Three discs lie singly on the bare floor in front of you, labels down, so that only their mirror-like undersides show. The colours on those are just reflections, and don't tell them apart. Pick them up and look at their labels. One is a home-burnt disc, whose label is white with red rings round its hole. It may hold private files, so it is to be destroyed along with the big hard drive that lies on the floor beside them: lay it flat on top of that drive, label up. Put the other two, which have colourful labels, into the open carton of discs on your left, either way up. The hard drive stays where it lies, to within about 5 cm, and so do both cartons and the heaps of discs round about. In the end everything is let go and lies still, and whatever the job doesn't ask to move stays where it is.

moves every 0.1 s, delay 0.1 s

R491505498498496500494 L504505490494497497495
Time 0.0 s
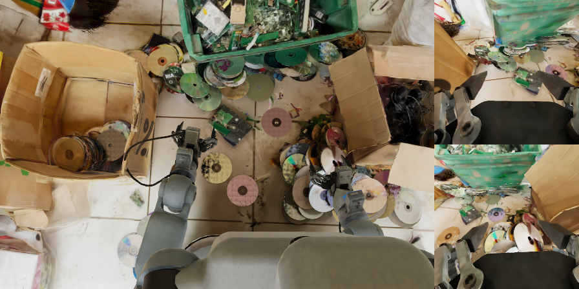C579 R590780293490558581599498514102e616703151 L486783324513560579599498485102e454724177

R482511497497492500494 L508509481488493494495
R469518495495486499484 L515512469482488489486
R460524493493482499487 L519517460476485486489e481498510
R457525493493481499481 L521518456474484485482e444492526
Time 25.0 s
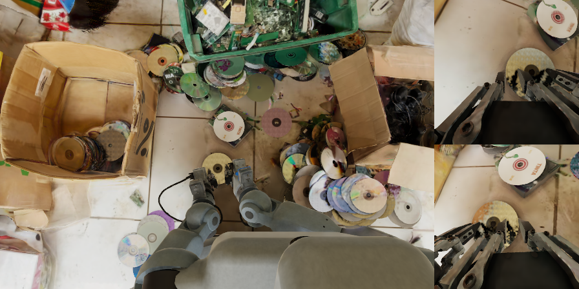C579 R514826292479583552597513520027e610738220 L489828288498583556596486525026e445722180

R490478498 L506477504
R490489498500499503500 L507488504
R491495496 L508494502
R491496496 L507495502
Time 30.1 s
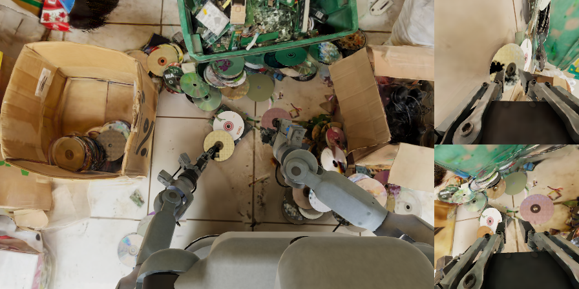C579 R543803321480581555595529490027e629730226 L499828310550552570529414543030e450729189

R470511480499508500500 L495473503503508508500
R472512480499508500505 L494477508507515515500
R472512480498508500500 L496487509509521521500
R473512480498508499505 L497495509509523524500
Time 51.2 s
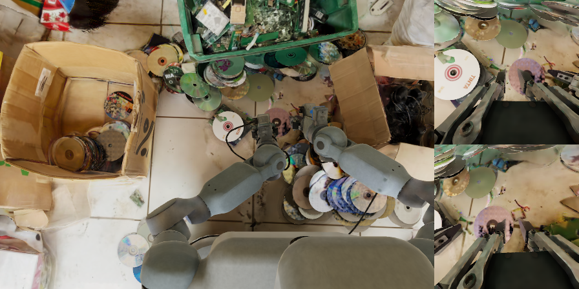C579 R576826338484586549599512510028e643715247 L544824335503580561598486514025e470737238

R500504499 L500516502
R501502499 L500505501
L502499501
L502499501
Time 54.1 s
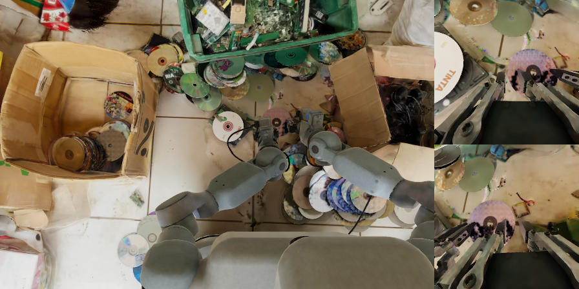C579 R574833337484585550599512510028e639718247 L546834336502579561598487514025e475737243

R492502494 L500501498500500499500e495497509
R491502494498499501500 L501500498
R490501494498499502500 L502500498500500499500
R490501494 L505499499500500498500
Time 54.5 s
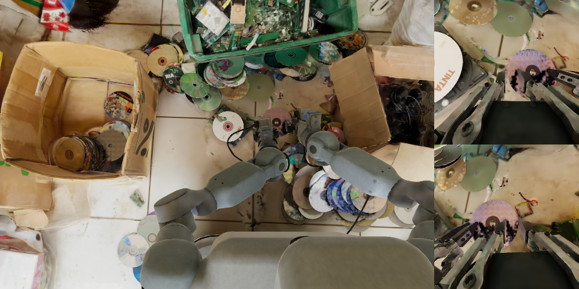C579 R572833337484586549599512510028e639719248 L546834336503579561598486514025e474736245

R490500495499499502500 L508498499
R491500495 L509498499e500498507
R490501495499499503500 L510498499500500498500e500497508
R491500495 L510497498
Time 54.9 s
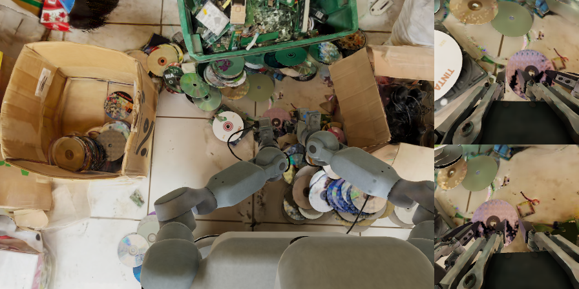C579 R572832337484586549599513510028e639719248 L546834336502579561598485516026e474736246

R491499495 L509496498
R491494494 L510491498
R492489495 L510486498
R493481498 L512478500
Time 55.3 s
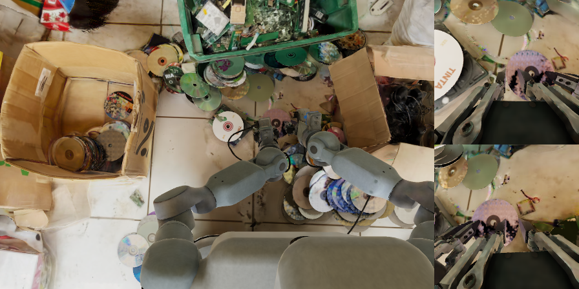C579 R572832335483586548599514510028e640718247 L546833335502580561598486515026e473735247

R493474502 L513474500e491496508
R493469503 L513469501e490495509
R493466505 L513465504501502498500
R492476504e505498495 L512476502501502498500
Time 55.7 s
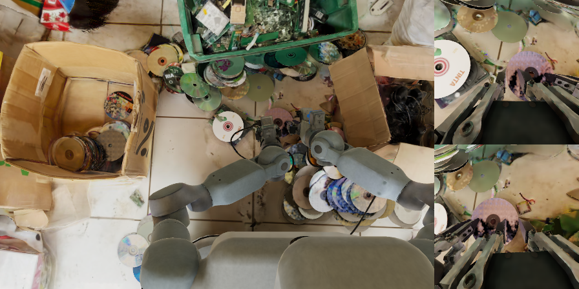C579 R573824334483587547599514510028e643715246 L547825335502580560598486515026e470734249

R491487504e500502496 L511487502501501497500
R490494501 L509494501
R490495500 L508495501
R490495501 L509495501
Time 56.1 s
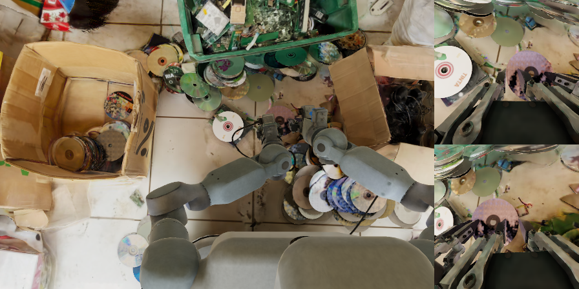C579 R573821335483586547599514510028e645715245 L548822335503580560598485515026e469734250

R491496501 L510494500
R492496501 L510494500
R492496501 L510494500
R489496500 L507494499
R485496499 L503494498
R477496497 L495495497
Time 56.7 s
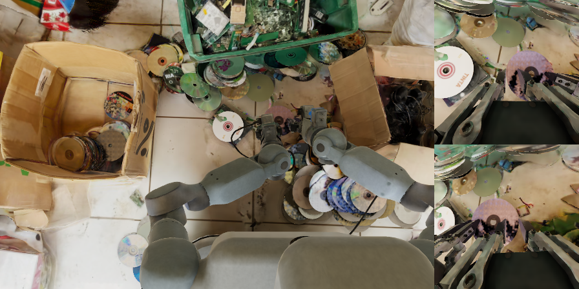C579 R572821335483586547598514510028e644715245 L546822335502580560598485515026e467733249

R472496495 L490495495
R464497492 L482495493
R460497491 L478494492
R457497490 L476494491
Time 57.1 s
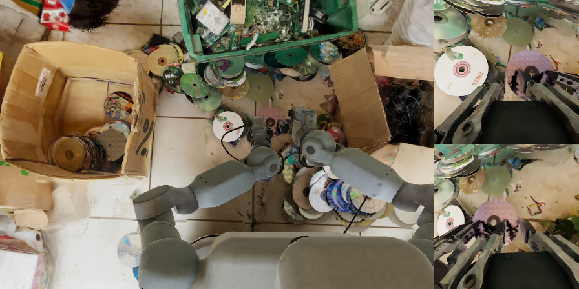C579 R562820333483586548598514510028e640719246 L537822333502580560598486515026e459732247

R458497490e477517497 L477494492
R459498490e476517496 L477494492
R459498490 L477494492
R460497491 L478493492
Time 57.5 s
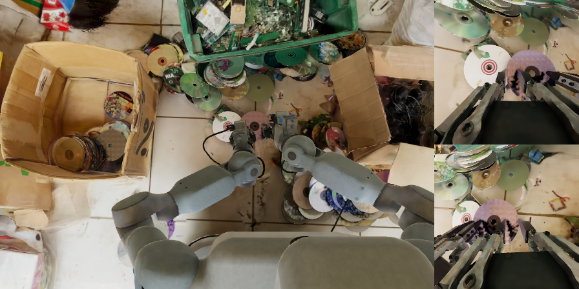C579 R547820329483586548598514511028e631725246 L522823329502580560598486515026e447729242

R460498490 L478494492
R459500489 L477496491
R459501490 L477497491e479491482
R465502491 L482498493e484493483
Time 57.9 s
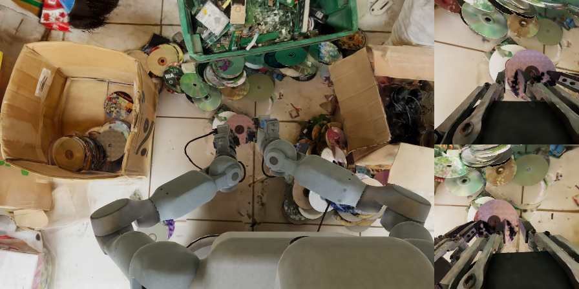C579 R532820326482586548598515511028e621729246 L509823326503580560598485515026e436724237

R476504494e478510496 L481500494
R490506498e485507496 L484501497
R493505498 L491500499
R501506502 L498502500
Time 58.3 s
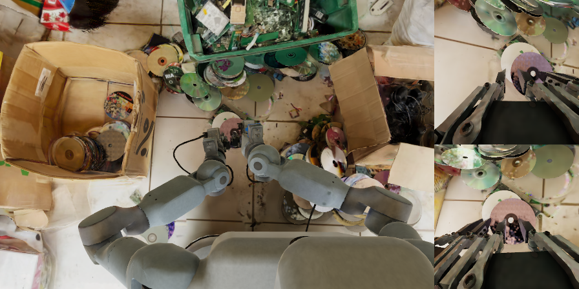C579 R521821322480586547598517512028e613732246 L502824323504580560598484514025e431722233

R504508503 L499505501
R508508503500501498500 L497505501501500501500
R511506503500501497500 L493503501500500502500
R514504504501501497500 L491502500500500502500
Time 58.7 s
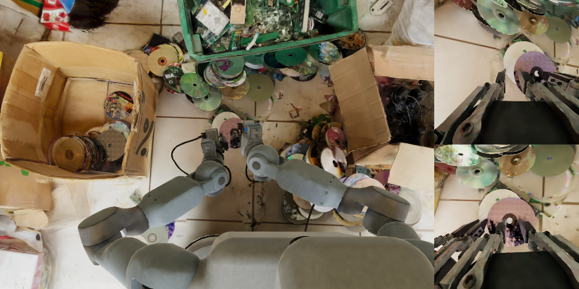C579 R522824323481586547598515511028e612733246 L500826323504580561598484514025e430721232

R516503505501500497500 L487501500500500503500
R518494506 L487500496502498484500
R517484507501501500500 L489499492503496464500
R523476505501504503500 L486503483500489462500
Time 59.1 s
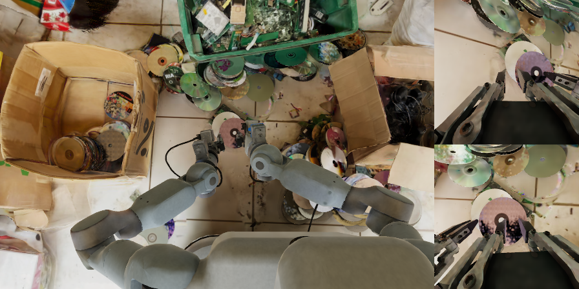C579 R526823323483586547599513512028e616732245 L499826322518577561593467515025e427719228

R530473503501505505500 L497506479497483463500e500502460
R534473501501506507500 L510507475496482462504e512512460
R532472501502506507500 L506510474495482462500
R532472501502505507500 L502510480496486471500
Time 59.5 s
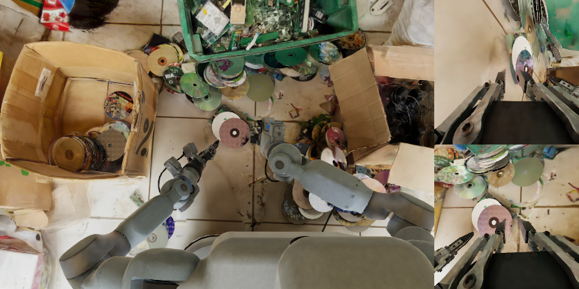C579 R538813323480585549598520505028e628728241 L501827314544560566554423534027e424718214

R532472500501505507500 L500509486496489480500
R528477501501505505500 L500503494498494490500
R520482502502504504500 L499500499500498497500
R510490501501502503500 L500498502
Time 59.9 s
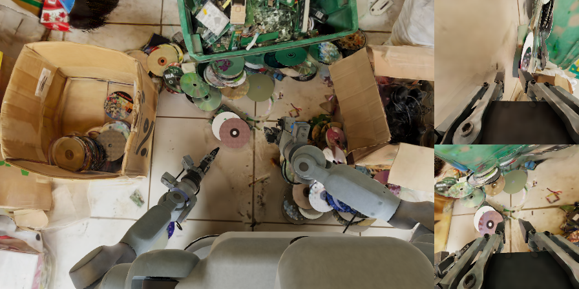C579 R548804322476582552596528500028e640722235 L502830308550552570528414543029e429721208

R507497502 L501499502
R504498503 L502498502
R504499503e498502496 L501498502
R504499503e498502496 L501498502
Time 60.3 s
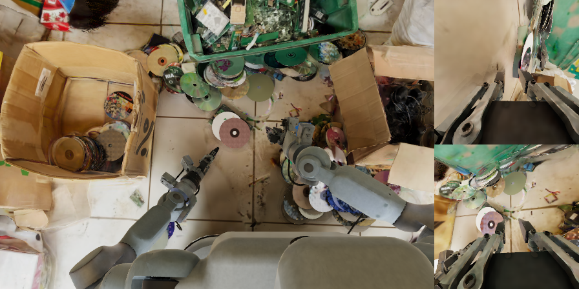C579 R550803322474582552595530499028e642721233 L502830308550551570528414543029e429721208

R503499503 L501498501
R502499502 L501499501
R502499502
R502499502
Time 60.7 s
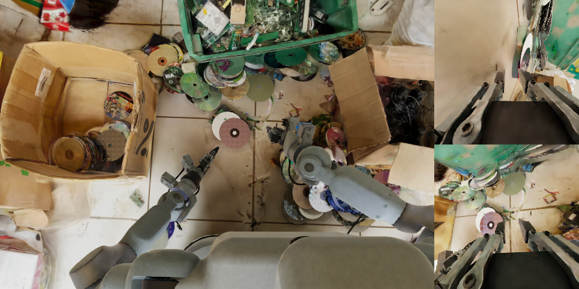C579 R550803323475581552595530499028e642721233 L502829309550551570528414543029e429721208

R501500500
hold
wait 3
R493507502500496498500
R485513503501493497500
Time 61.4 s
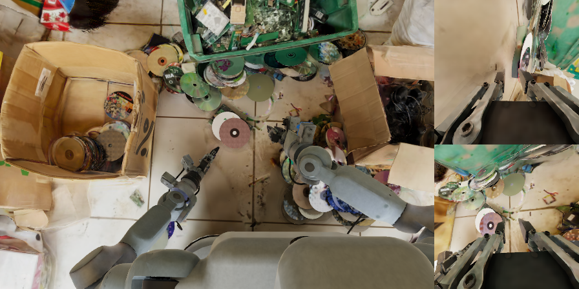C579 R550803323475581552596530500028e641722233 L502829309550551570527414543029e429721208

R477520504501490497510
R475526502500487496509
R479523503500489496507
R482521504500490496511
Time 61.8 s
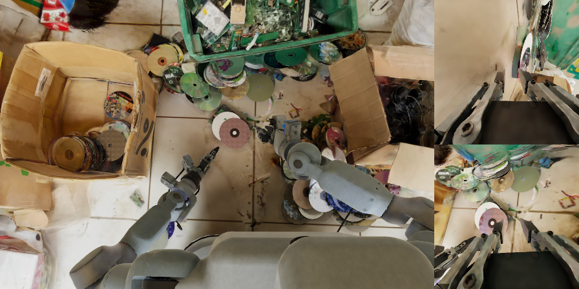C579 R541810325471582549596525514035e635724239 L502829309550551570527414543029e429721208

R482519503500490497510
R485517503500492497506
R489514502500494498500
R490511501500495498500
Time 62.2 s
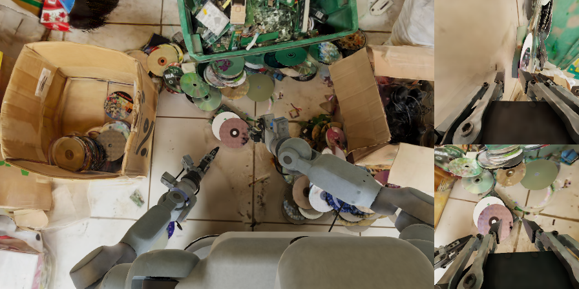C579 R535817326468583546594521526045e630726245 L502829309550551570527414543029e429721208

R493509501500496498505
R492507501500496499505
R494507501501497499500
R495506500501497499500
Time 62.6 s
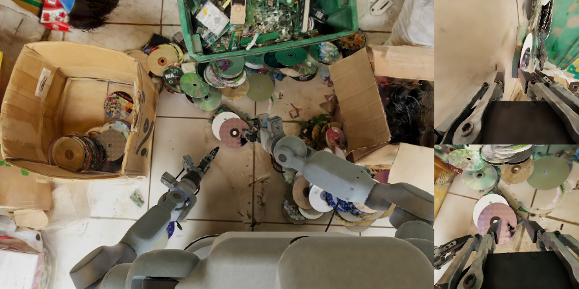C579 R532820327468583545593519532049e627726248 L502829309550551570527414543029e429721208

R494506499500497499500
R494506501500497499500e497497511
R496504500e499496511
R499502500
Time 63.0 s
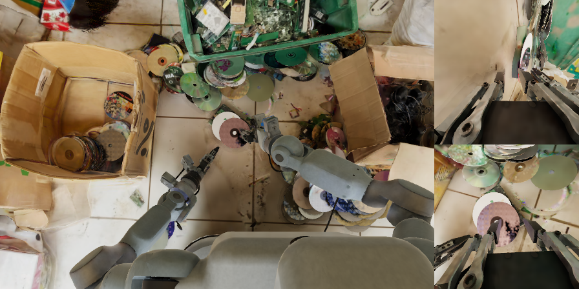C579 R529822327467584544592518535049e626726250 L502829309550551570527414543029e429721208

hold
hold
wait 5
R499503499
R499506499
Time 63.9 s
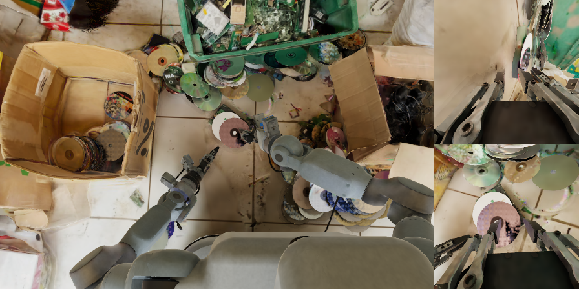C579 R529822327467584544592518535049e626725251 L502829309550551570527414543029e429721208

R499506499
R499505499
R499505499
R499504499
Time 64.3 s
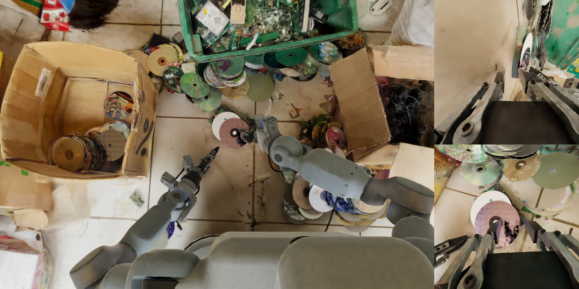C579 R529824327467584544592518535049e625725251 L502829309550551570527414543029e429721208

R499503499
R499502499
R499502499
R499502498
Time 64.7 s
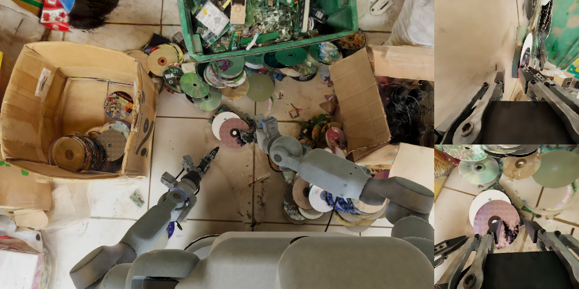C579 R529825327467584544592518535049e624726252 L502829309550551570527414543029e429721208

R499502498
R499503499e500498504
R499502499e500498505
R500500500
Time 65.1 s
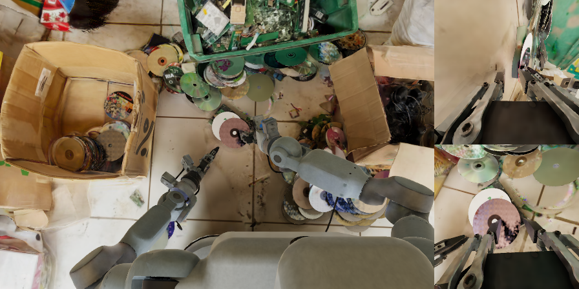C579 R529826327467584544592518535049e624726252 L502829309550551570527414543029e429721208

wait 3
R498500499
R496500499
R495500498
R493500497
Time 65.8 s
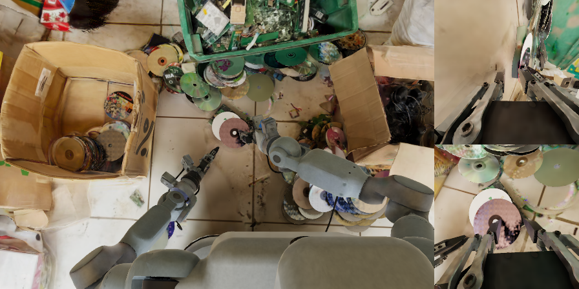C579 R528826327467584544592518535049e624725253 L502829309550551570527414543029e429721208

R493500497
R493500496
R494500496
R494500496
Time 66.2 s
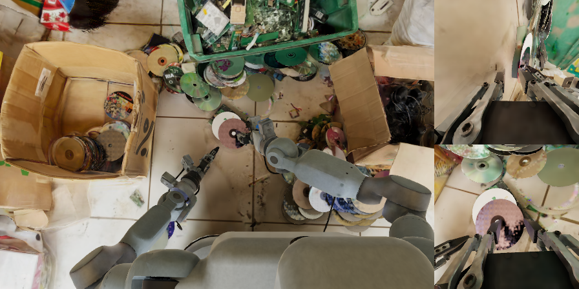C579 R526826326467584544592518535049e623726253 L502829309550551570527414543029e429721208

R493500497
R492499497
R495499497
R498500498
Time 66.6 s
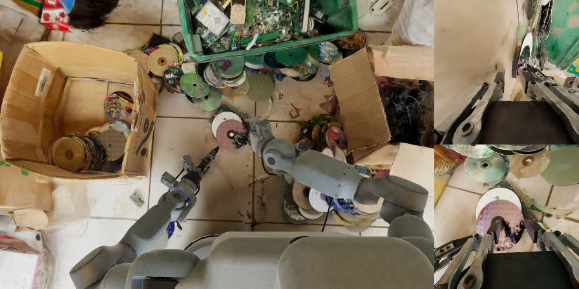C579 R524826325467584544592518535049e621727253 L502829309550551570527414543029e429721208

hold
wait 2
R502498500 L506500502
R506495502 L512500504
R512483504500501500500 L517501505
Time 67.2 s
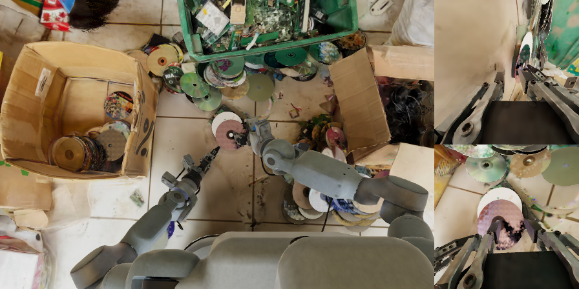C579 R524825325467584543592518536049e623726252 L504829310550551570527414543029e430722208

R517472506500502501500 L519502505
R524464505500510504500 L516502508
R531464500500517506500 L511501511
R533466493499519507500 L506500510
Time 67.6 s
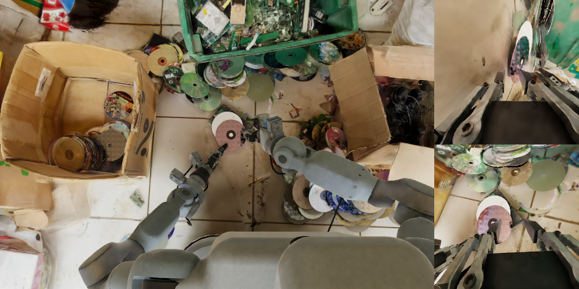C579 R535814326470583547595521522049e632723247 L510829313550551570527414543029e433725210

R534466492499519507500 L505500507
R526470496500516506500 L502496502500501501492
R519478497500512505500e511499477 L500491498500501501492
R508488498500506503500e504501486 L501483499500500501482
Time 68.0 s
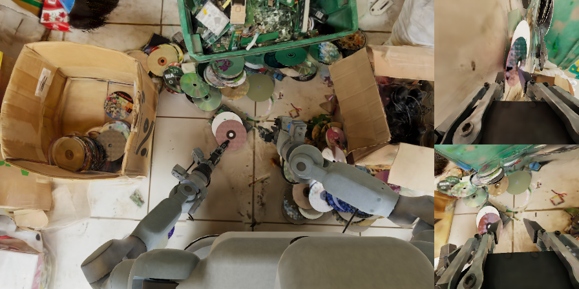C579 R546804323475581552596528502049e640721239 L511828315550551570528414543025e434725211

R504496500 L502479499500500500486
R501498501 L504470502500500499484
R501499501 L503467503500500500491e489490490
L504471502e492492490
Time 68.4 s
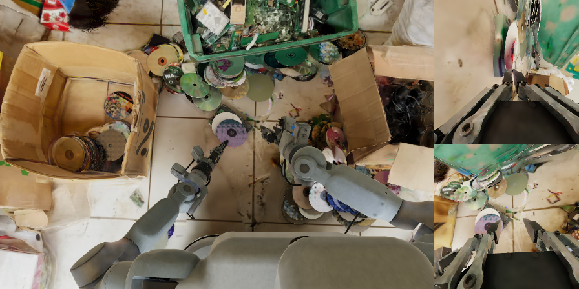C579 R547802323475581553595530499049e640722235 L512819316550551570528414542004e429721210

R501499502 L501480499
L501485499505505507500
L501488500510510513500
L502488498516516522500
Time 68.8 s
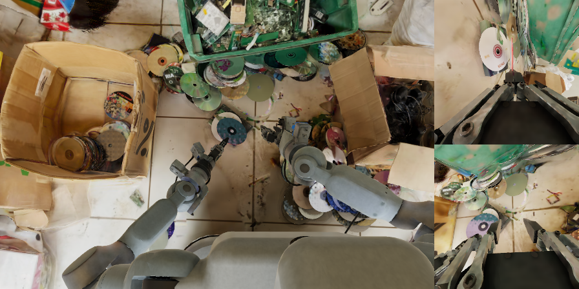C579 R547802323475581553595530498049e640722235 L512811316550551570537414536001e425718208

L501485499521521530500
L503483499522523532500
L503482499522523532500
L504485499522523531500
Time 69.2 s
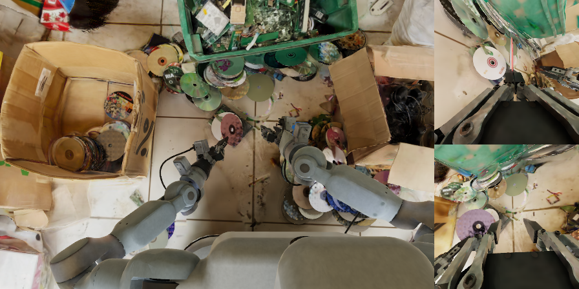C579 R547802323475581553595530498049e640722235 L511806317548551571576436494002e419713214

L503488499522523531500e491490510
L502494499522523532500e494493508
L501498498522522532500
L501499499522522531500
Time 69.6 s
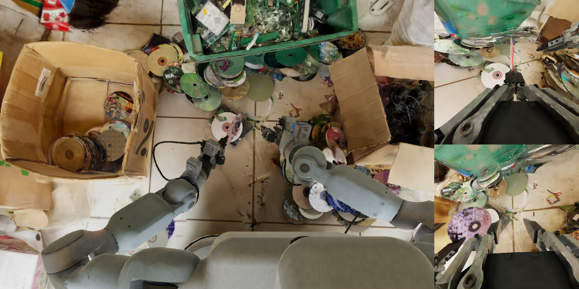C579 R547802323475581553595530498049e640722235 L511802317548550572585495447002e415708220

L501499498521523531500
L500500499522522532500
L500499500523522532500
L502500498522523531500
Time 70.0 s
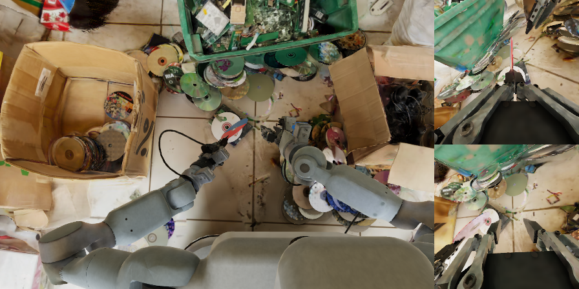C579 R547802323475581553595530498049e640722235 L511801317548550572557544431002e414706225

L500500499522523532500
L500500500522522532500
L500500499522522532500e498495510
L501499498518519526500e498496508
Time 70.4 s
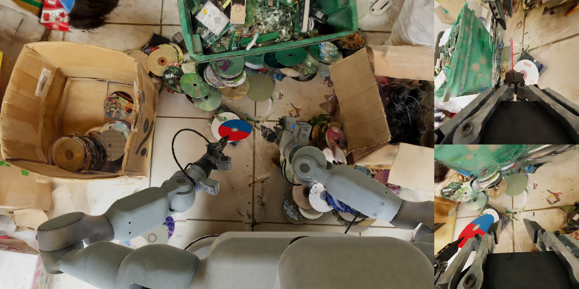C579 R547802323475581553595530498049e640722235 L512800318549549572494585447001e413704231

L500500498513514520500
L501500498507508511500
L502500498501502502500
hold
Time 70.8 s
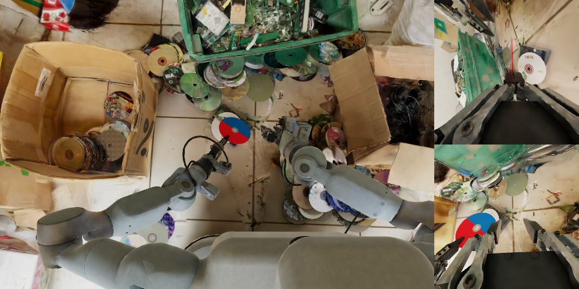C579 R547802323475581553595530498049e640722235 L512801318549549572473587459001e412702233

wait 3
L493483502
L485468506499499501500
L475442514499497501500
L472422518499497500500
